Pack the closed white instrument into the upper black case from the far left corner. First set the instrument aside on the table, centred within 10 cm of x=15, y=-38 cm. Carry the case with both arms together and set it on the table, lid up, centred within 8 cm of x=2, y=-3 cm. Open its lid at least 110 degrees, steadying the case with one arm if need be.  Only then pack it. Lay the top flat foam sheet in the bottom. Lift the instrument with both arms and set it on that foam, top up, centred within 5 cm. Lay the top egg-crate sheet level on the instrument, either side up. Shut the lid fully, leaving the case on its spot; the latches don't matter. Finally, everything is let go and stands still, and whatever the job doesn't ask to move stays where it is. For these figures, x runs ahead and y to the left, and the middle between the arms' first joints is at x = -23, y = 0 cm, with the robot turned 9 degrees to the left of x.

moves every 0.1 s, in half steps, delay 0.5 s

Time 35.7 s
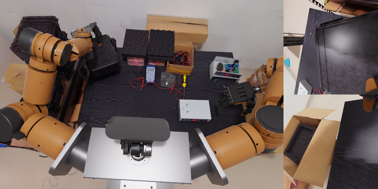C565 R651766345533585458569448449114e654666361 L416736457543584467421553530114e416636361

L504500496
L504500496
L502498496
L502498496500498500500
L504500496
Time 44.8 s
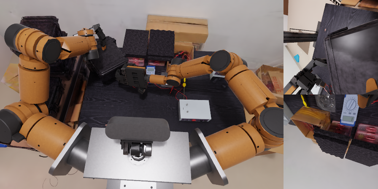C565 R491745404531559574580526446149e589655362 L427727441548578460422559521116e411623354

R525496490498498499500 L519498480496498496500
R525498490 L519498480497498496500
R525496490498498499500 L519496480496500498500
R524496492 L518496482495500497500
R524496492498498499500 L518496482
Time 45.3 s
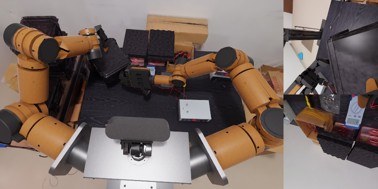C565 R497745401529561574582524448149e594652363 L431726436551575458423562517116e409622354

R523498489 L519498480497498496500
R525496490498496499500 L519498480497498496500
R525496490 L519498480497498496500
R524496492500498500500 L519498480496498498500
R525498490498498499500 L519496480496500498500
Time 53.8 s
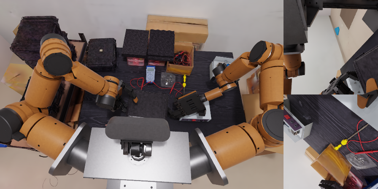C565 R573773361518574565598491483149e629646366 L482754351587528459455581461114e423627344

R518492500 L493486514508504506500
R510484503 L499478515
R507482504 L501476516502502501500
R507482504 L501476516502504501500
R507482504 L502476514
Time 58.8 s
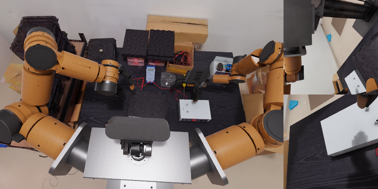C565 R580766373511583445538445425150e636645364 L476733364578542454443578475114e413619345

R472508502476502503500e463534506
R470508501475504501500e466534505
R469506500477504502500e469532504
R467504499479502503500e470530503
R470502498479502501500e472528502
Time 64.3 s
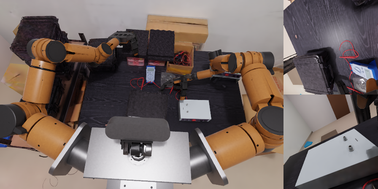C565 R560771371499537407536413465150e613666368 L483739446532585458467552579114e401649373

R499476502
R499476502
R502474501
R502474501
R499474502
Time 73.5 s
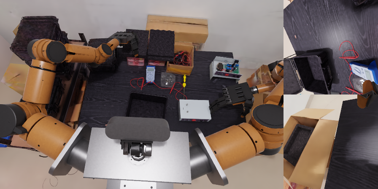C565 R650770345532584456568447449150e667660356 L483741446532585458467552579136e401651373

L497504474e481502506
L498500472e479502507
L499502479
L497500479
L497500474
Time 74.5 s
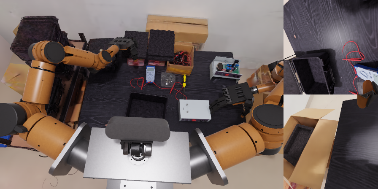C565 R650770345532584456568447449150e667660356 L482747439532585458467552579136e397654375

L497502479
L498494481500500500495
L497486479500500500495
L499486479
L500480491500500500488
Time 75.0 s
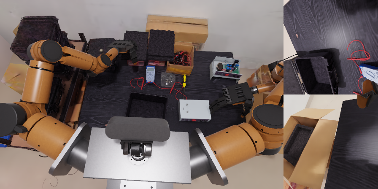C565 R650770345532584456568447449150e667660356 L481746433532585458467552579136e395653375

L501474498500500500487
L501470498e487490500
L501474498e487494500
L501476498498500499487
L500474500500500500487
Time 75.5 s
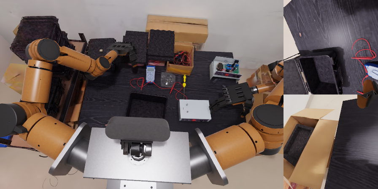C565 R650770345532584456568447449150e667660356 L481744427532585458467552579125e393651375

L502470501
L500474500
L500488500
hold
hold
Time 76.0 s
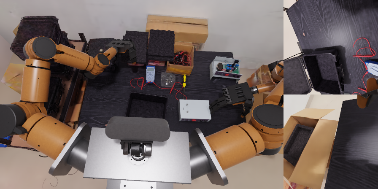C565 R650770345532584456568447449150e667660356 L481737427532585457467552579106e391647375

hold
L501500498e500498500
L502500496496496498500e504496497
L503500495491490495500e510490494
L503500490487484494500e516484490
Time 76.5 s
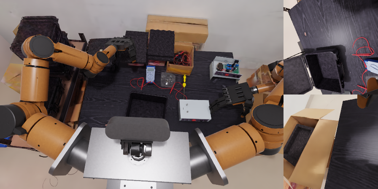C565 R650770345532584456568447449150e667660356 L481733427532585458467552579106e390644374

L502500487486480493500e522480487
L503500486482478491500e524476483
L501498485480474490500e528474480
L499498484480470490500e530474477
L498498481480470490500e530474475
L496498480480468490500e531474473
L495498479482466491500e532474471
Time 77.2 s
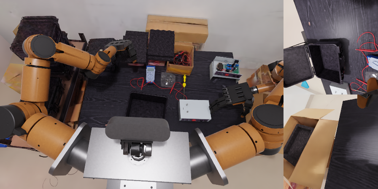C565 R650770345532584456568447449150e667660356 L481734425543578454460562567106e394641371

L493500479483466489500e531476471
L492500480485468490500e528476471
L491498482487468491500e525478472
L491498482488470492500e522482473
L490498484490476493500e519484476
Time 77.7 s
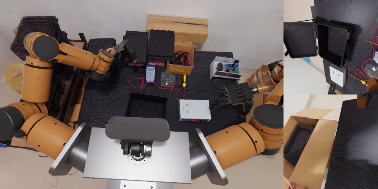C565 R650770345532584456568447449150e667660356 L480734420564563456451577540105e402634365

L493498487492480494500e514486480
L495498493495486497500e512492486
L497500496496492498500e506496492
Le502498496
hold
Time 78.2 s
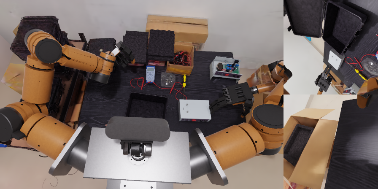C565 R650770345532584456568447449150e667660356 L478734415580551470450586513105e409629358

hold
hold
hold
L498506499498498499500e504500497
L495524497493492496500e512508499
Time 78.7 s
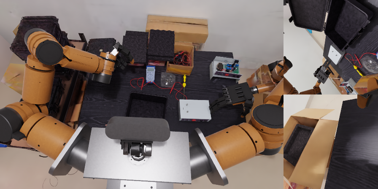C565 R650770345532584456568447449150e667660356 L477734413584548476451587505105e411627356

L490544497487484494500e521516499
L488560501485476490500e530526499
L488566505482472487500e535532497
L488566510484470483500e538536497
L491560518489468481500e536538496
L494552526492468480500e536540496
L496542530494470481500e531538496
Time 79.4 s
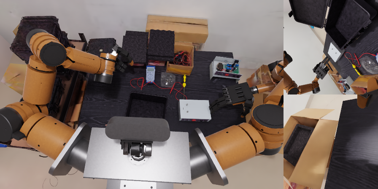C565 R650770345532584456568447449150e667660356 L476740413588543480455589495105e414630355

L496530530499476484500e525532495
L498520526502482487500e521524495
L496512516502490492500e513516497
L499504506e504506500
hold
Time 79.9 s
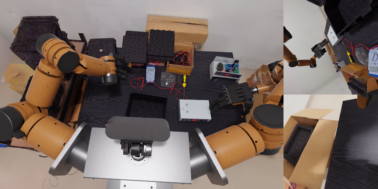C565 R650770345532584456568447449150e667660356 L474756418597525503476594474105e423639354

hold
hold
hold
L500500500498500499478
L500500500498500499478
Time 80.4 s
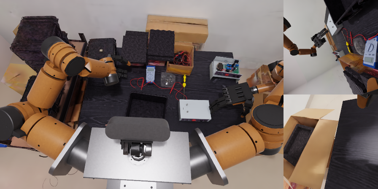C565 R650770345532584456568447449150e667660356 L473759422597517514487595473105e427643353

hold
hold
hold
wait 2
L504500511500500500486
L510500521500500500486
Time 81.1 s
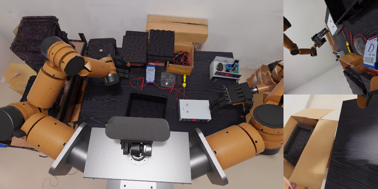C565 R650770345532584456568447449150e667660356 L473759422598517514488595472084e426644354

L512502524
L507502517
L504500518500500500495
L506500523500500500495
L507500526
L506500523
L505502525
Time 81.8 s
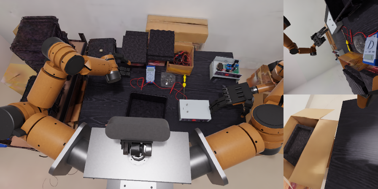C565 R650770345532584456568447449150e667660356 L475759426598517514488595472070e425646357

L504502527
L504502527
L505500525
L505502525
L504502527
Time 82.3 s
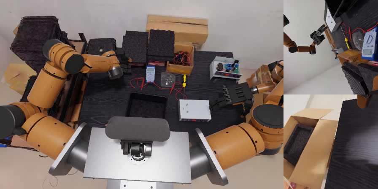C565 R650770345532584456568447449150e667660356 L477759432598517514487595472065e423651360

L504502527
L504502520
L501500507500498500478
L499498502500500500478
L500496500500500500477
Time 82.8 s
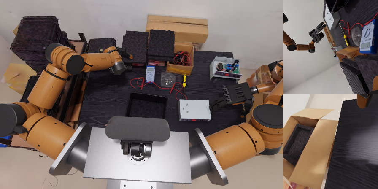C565 R650770345532584456568447449150e667660356 L478759439598517514487595472065e421657363

L500496500500500500478
L500494500500500500479
L500494500500500500481
L500494500
L500496500
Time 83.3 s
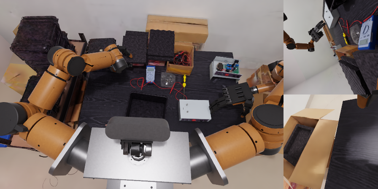C565 R650770345532584456568447449150e667660356 L479759443597517514488595472033e420662365

L500496500
L500494500
L499484497
L500476496
L499470497
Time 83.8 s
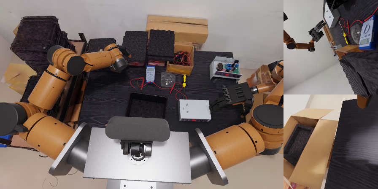C565 R650770345532584456568447449150e667660356 L479758442597517514487595472000e420661364

L499478497
L499478497
L498474495
L500470496
L500470496e487476503
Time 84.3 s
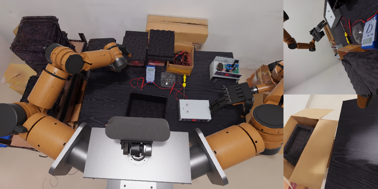C565 R650770345532584456568447449150e667660356 L479754442597517514487595472000e419657364

L498472495e486476502
L499482497
L500494500
hold
hold
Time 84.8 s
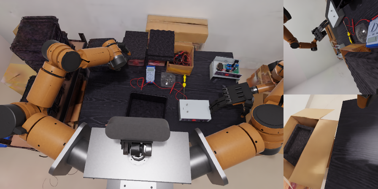C565 R650770345532584456568447449150e667660356 L478748440597517514487595472000e418651363

hold
L501488494504500500500
L500480487509502500500
L499476484509504500500
L497476483510502498500
L497476483510502498500
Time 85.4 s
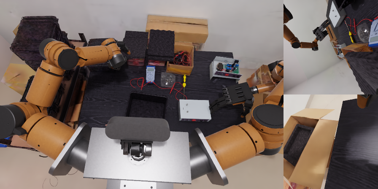C565 R650770345532584456568447449150e667660356 L478745440597517514487595472000e417647363

L498480486509504500500
L497482483506506501500e522476466
L498484477505510503500e519476467
L497484479505512503500
L497486476505512503500
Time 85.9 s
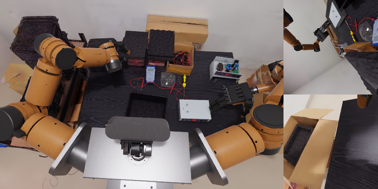C565 R650770345532584456568447449150e667660356 L478740436598515514488597479000e419639358

L498484477505512503500
L499490475503516504500
L497494474500518504500
L496496473497518505500
L498496481498514504500
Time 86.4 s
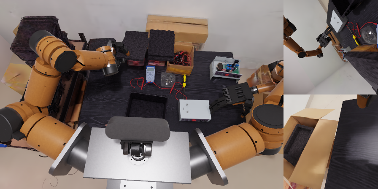C565 R650770345532584456568447449150e667660356 L477736431599515507486598486000e422632351

L498496481498516504500
L497498474500520504500
L497496474500520504500e487486498
L496496480500514504500
L498496481498514504500
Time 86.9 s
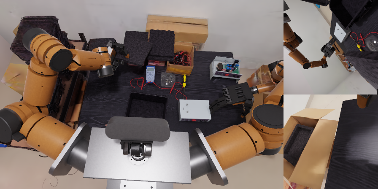C565 R650770345532584456568447449150e667660356 L477734424598519492480597490000e420627349

L499498475497518505500
L497496474498518504500
L498496481500514504500
L498498481500516504500
L499498475498520504500
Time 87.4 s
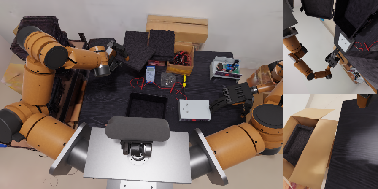C565 R650770345532584456568447449150e667660356 L476733418594524476474596493000e417624349

L497496474497520505500
L498496481500514504500
L498496481498514504500e495494497
L497498474497518505500
L499496475500518504500
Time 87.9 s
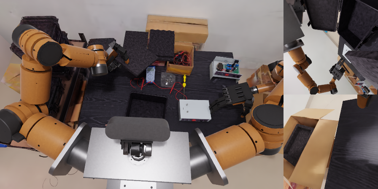C565 R650770345532584456568447449150e667660356 L476733411587528460469595497000e412622351

L499498479501514503500
L499498479498514504500
L497498474499518506500
L499498475500518504500
L497498479498516504500
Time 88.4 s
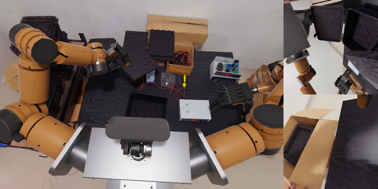C565 R650770345532584456568447449150e667660356 L475732405578531445464593501000e408621353

L498498477498516504500
L500500473500516504500
L498502472499518506500
L498500477500516504500
L498500477500516504500
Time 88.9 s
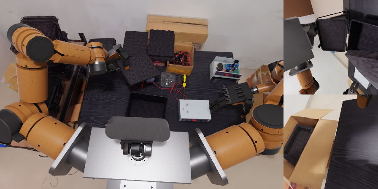C565 R650770345532584456568447449150e667660356 L474731398567534434460591507000e405620354

L498502472499518506500
L500502473498516504500
L499502475500516504500
L497502474500516504500
L498502472500518504500
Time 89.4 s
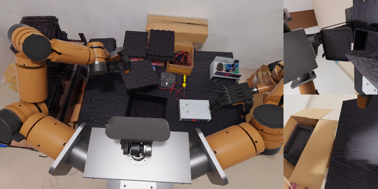C565 R650770345532584456568447449150e667660356 L474731392553537424457590513000e403620355

L498504472499518506500
L497504474499516506500
L497502474500516504500
L500502473500518504500
L499504475500516504500
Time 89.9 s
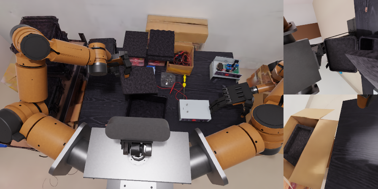C565 R650770345532584456568447449150e667660356 L473732384538539416456588520000e401621356

L498504477500514504500
L499502484500510504500
L501500485499508502500
L499502484499510502500
L497502483500510504500
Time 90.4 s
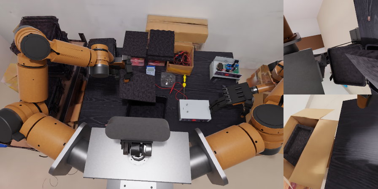C565 R650770345532584456568447449150e667660356 L473732377522540411456585527000e401622357

L499502484501510503500e510498494
L500502487499510502500
L499500488499508502500
L499502488501506503500
L498502490501506503500
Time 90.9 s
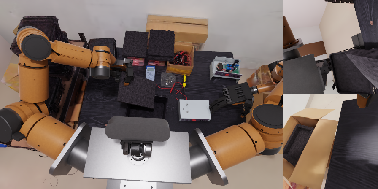C565 R650770345532584456568447449150e667660356 L472733373512541409456584532000e402623357

L501500494
L501500494499502502500
L499502493499504502500
L499502493
L499500493500504500500
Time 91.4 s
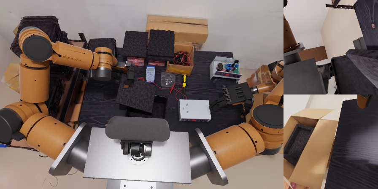C565 R650770345532584456568447449150e667660356 L472733369504541409457583535000e403623356

L498500495
L500500496499504502500
L500500496
L501502494500502500500
L500502496502504501500
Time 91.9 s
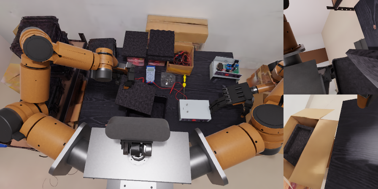C565 R650770345532584456568447449150e667660356 L472734368500541409457582537000e404623356

L500500496
L500500496499502502500
L498500495499504502500
L501502494
L500500496500502500500
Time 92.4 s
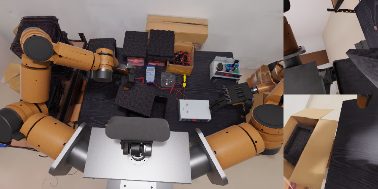C565 R650770345532584456568447449150e667660356 L472734366497541409457582538000e404624356

L498500495500504500500
hold
hold
hold
hold
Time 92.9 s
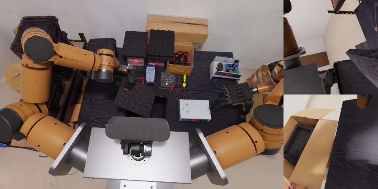C565 R650770345532584456568447449150e667660356 L472734365494541409457582539000e405624356

hold
hold
hold
hold
hold
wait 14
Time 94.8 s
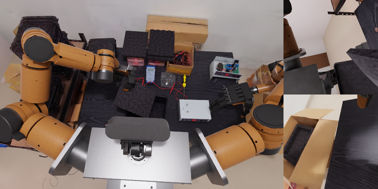C565 R650770345532584456568447449150e667660356 L471734364493541409458582540000e405624356

hold
hold
hold
hold
hold
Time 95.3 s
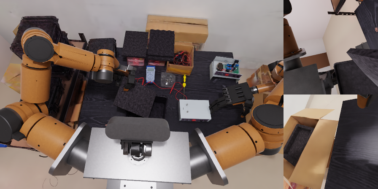C565 R650770345532584456568447449150e667660356 L471734364493541409458582540000e405624356

hold
hold
L502512501501498503500
L501524503
L499528502501498503500
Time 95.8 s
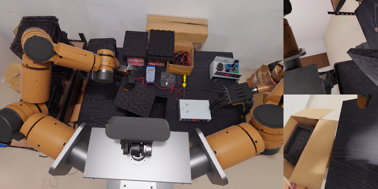C565 R650770345532584456568447449150e667660356 L471734364493541409458582540000e405624356

L500524500501496503500
L497522492
L494522486
L496516491
L496518494498500504500
L497524492496498503500
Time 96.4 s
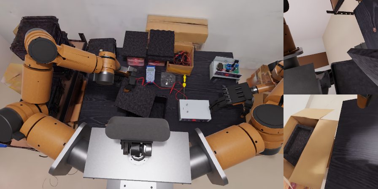C565 R650770345532584456568447449150e667660356 L472738365494541409456581539000e407625356

L497524492496496503500
L496524498495496502500
L497526501494496504500
L497528501494494504500
L500524500495496502500
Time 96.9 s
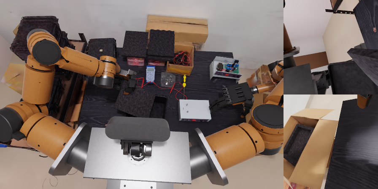C565 R650770345532584456568447449150e667660356 L471743363494540409455580538000e410627355

L497524501495496502500
L497526501493494501500
L497528501493494501500
L497528501493494501500
L497528501493496501500
